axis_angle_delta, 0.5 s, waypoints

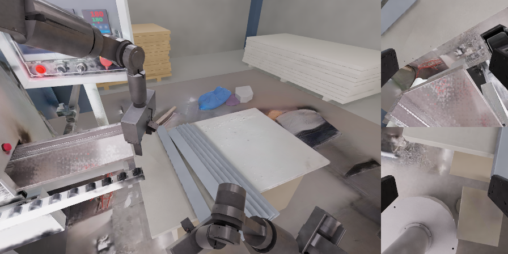R 327 16 99, 35 25 -90, 58 -82 0, 94. L 561 173 318, 17 11 -98, -97 17 -15, 94. Base. Camera 58 0 746, 81 1 -59, 0 -100 0

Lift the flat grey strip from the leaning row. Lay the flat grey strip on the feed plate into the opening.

right position: 0.0 0.0 0.0; rotation: 0.06 0.55 0.83 0.1
base: 2.4 0.3 -2.1
